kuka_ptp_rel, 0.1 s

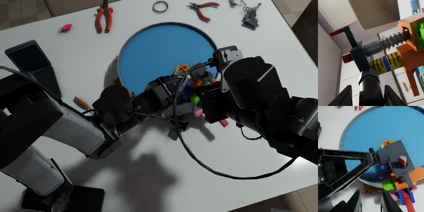R joints 54 68 47 -15 9 25, 235 -19 204, 60 55 -58, 51 -82 -26, 22. L joints -42 93 16 76 5 113, 279 31 166, 68 -73 -2, 27 28 -92, 32. Camera -88 -1 737, 46 12 -88, 13 -99 -7

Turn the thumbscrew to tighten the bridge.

R: GRIP(21.6)
L: PTP_REL {A1 0.03, A2 0.30, A3 -0.09, A4 0.77, A5 0.10, A6 2.55}
L: GRIP(33.3)
